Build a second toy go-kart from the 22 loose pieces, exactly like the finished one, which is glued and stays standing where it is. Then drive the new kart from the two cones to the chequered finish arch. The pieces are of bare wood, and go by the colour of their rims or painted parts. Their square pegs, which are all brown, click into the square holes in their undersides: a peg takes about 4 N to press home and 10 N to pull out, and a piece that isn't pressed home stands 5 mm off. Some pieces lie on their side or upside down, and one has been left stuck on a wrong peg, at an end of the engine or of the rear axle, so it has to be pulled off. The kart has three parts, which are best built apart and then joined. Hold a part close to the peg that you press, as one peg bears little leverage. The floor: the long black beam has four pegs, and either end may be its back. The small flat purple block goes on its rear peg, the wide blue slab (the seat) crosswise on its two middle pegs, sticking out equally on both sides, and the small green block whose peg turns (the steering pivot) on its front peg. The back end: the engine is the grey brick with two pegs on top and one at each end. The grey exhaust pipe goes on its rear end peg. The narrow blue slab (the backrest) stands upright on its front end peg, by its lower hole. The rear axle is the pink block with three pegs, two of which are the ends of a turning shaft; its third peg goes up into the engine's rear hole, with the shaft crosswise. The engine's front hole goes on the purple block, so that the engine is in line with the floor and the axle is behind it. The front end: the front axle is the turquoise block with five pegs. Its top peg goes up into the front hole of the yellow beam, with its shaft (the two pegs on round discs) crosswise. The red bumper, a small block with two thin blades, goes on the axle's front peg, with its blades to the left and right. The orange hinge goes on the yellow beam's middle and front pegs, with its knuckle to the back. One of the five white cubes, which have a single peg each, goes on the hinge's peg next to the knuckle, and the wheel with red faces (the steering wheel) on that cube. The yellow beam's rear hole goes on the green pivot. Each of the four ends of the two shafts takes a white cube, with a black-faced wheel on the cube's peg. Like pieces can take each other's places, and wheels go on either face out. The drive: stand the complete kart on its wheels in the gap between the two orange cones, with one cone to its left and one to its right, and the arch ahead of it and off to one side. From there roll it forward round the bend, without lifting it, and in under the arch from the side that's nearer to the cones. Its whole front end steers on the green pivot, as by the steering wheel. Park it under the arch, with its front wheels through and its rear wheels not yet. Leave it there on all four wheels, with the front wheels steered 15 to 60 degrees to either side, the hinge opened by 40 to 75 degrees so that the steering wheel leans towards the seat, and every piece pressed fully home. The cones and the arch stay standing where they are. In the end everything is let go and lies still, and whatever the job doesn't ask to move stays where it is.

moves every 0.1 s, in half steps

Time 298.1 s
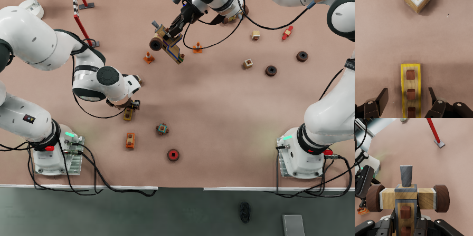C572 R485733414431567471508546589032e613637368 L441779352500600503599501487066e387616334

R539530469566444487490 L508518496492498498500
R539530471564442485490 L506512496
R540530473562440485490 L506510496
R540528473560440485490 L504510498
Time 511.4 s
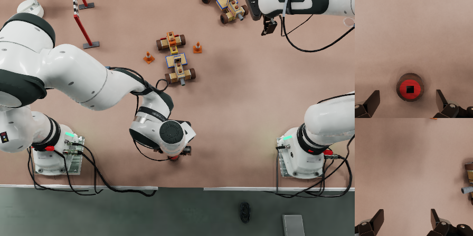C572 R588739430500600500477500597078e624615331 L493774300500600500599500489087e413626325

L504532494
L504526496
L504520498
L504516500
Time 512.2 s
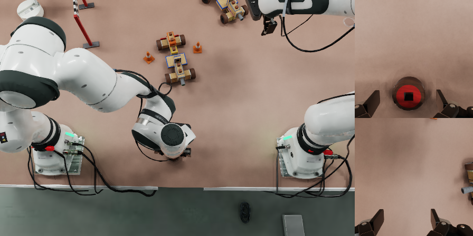C572 R588739430500600500477500597078e624615331 L493780299499600500599501489087e417630326

L502506500
L502504500
L504504500
L504502500
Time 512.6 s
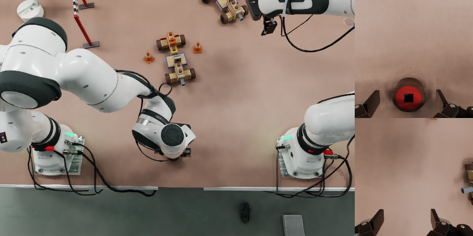C572 R588739430500600500477500597078e624615331 L493781299499600500599501489087e418630326

L504502498
L502502498
hold
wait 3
L502500500500500500460
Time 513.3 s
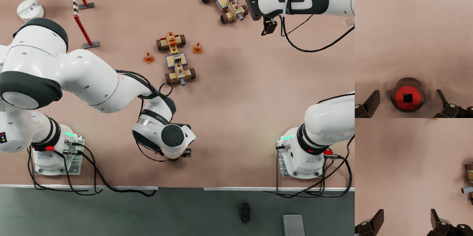C572 R588739430500600500477500597077e624615331 L493781299499600500599500489087e418630325

L502500500500500500460
L500500500500500500460
L500500500500500500460
L500500500500500500460
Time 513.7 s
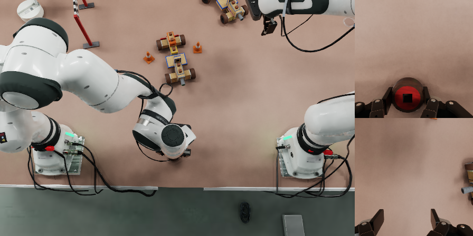C572 R588739430500600500477500597077e624615331 L493781299500600500599500489052e418630325

L500500500500500500460
L500500500500500500460
L500500500500500500460
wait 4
L500502500
L500504500
L500504500
L500504500
L500504500
L500504500
L500504500
L500504500
L500504500
L500504500
L500486500
L500468500
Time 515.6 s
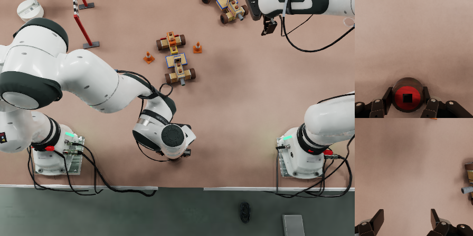C572 R588739430500600500477500597077e624615331 L494781299500600500599500489052e418630325

L496442508
L488416514500498500490
L465408553500488502490
L444408589502482502490
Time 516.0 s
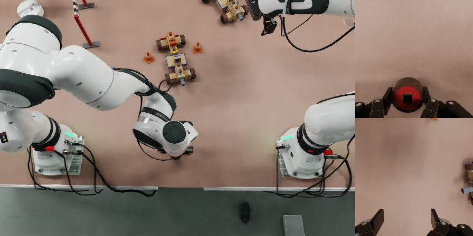C572 R588739430500600500477500597077e624615331 L496774301501600499600499494052e414627326

L416422630502474502490
L397434652500468504490
L387444660500464504490
L385448660500462502490
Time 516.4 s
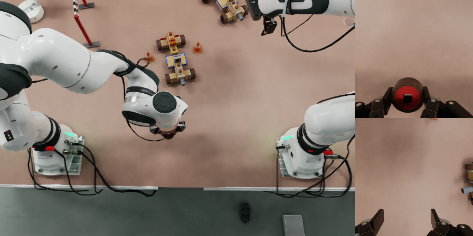C572 R588739430500600500477500597077e624615331 L487767324500600499599500512052e402620327

L389450656502462502490
L391450650500462500490
L395450646500462500490
L395450646500462500490
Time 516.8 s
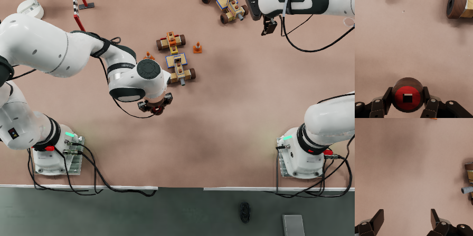C572 R588739430500600500477500597077e624615331 L475762349501600500594499534052e391616328

L397452642500462502490
L400454636498464502490
L408458620496466502490
L418464603496470500490
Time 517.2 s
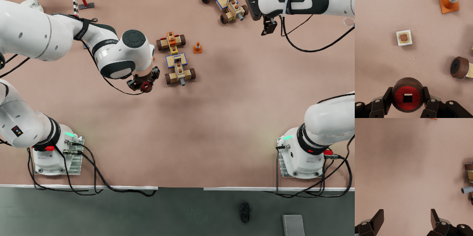C572 R588739430500600500477500597077e624615331 L463757372500600501585499553052e385614329

L431476581496478500490
L443486563496484500490
L461508533496492500490
L474526514
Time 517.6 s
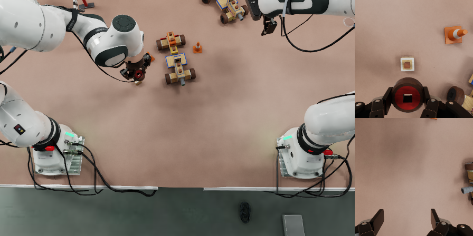C572 R588739430500600500477500597077e624615331 L456757383500600502579499561052e383614330

L486534498
L490540494
L490532496
L490520496
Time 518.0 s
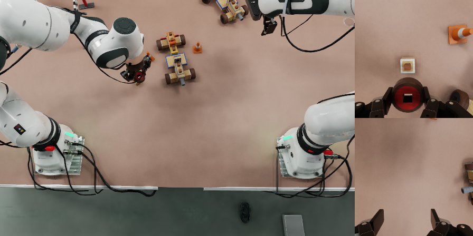C572 R588739430500600500477500597077e624615331 L456761383500600500579500561052e385615333

L488508500
L488502500
L488500502
L488500502
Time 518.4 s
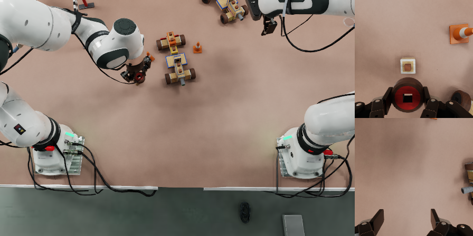C572 R588739430500600500477500597077e624615331 L455762383500600500579500561052e386615333

L490500500
L492500498
L494498496
L498498494
